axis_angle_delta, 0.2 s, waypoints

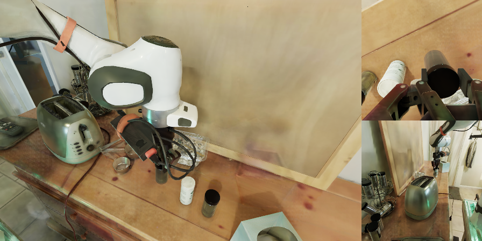R 393 -377 131, 0 1 -100, 36 93 1, 45. Camera 95 -571 544, 74 34 -58, 46 -89 6

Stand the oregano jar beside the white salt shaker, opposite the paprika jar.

position: 0.4 -1.2 -3.0; rotation: -0.42 0.16 0.90 1.7; gripper: 0.5
